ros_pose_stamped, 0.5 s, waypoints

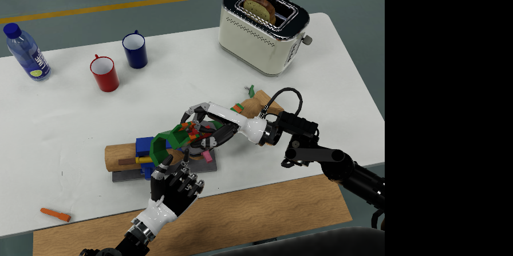R 396 -12 259, -42 83 36, 90 36 22, 38, tips -59 121 177, -64 181 194, -64 126 142, -82 132 131, -102 138 120. L 365 15 235, 72 -20 67, 40 -67 -63, 49, tips 19 117 184, 20 200 192, 28 136 142, 50 141 136, 71 145 129. Camera 98 30 867, 46 -8 -89, -17 -99 0
right_pose: {position: {x: 0.3956, y: -0.0120, z: 0.2588}, orientation: {x: -0.236, y: -0.516, z: -0.512, w: 0.645}}
right_gripper: {position: 0.0378}
right_thumb: {thumb_x: -0.0589, thumb_y: 0.1212, thumb_z: 0.1766}
right_index: {index_x: -0.0643, index_y: 0.1806, index_z: 0.1940}
right_middle: {middle_x: -0.0635, middle_y: 0.1265, middle_z: 0.1422}
right_ring: {ring_x: -0.0825, ring_y: 0.1318, ring_z: 0.1306}
right_little: {little_x: -0.1016, little_y: 0.1375, little_z: 0.1199}
left_pose: {position: {x: 0.3654, y: 0.0146, z: 0.2346}, orientation: {x: -0.329, y: 0.241, z: -0.853, w: 0.326}}
left_gripper: {position: 0.0486}
left_thumb: {thumb_x: 0.0192, thumb_y: 0.1165, thumb_z: 0.1835}
left_index: {index_x: 0.0200, index_y: 0.1997, index_z: 0.1922}
left_middle: {middle_x: 0.0283, middle_y: 0.1358, middle_z: 0.1425}
left_ring: {ring_x: 0.0497, ring_y: 0.1407, ring_z: 0.1356}
left_little: {little_x: 0.0707, little_y: 0.1449, little_z: 0.1289}

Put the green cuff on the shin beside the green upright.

right_pose: {position: {x: 0.3955, y: -0.0120, z: 0.2557}, orientation: {x: -0.239, y: -0.512, z: -0.511, w: 0.648}}
right_gripper: {position: 0.0000}
right_index: {index_x: -0.0643, index_y: 0.1803, index_z: 0.1940}
left_pose: {position: {x: 0.3653, y: 0.0143, z: 0.2338}, orientation: {x: -0.330, y: 0.243, z: -0.852, w: 0.326}}
left_gripper: {position: 0.0552}
left_thumb: {thumb_x: 0.0192, thumb_y: 0.1170, thumb_z: 0.1835}
left_index: {index_x: 0.0201, index_y: 0.1991, index_z: 0.1923}
left_middle: {middle_x: 0.0282, middle_y: 0.1358, middle_z: 0.1423}
left_ring: {ring_x: 0.0496, ring_y: 0.1407, ring_z: 0.1355}
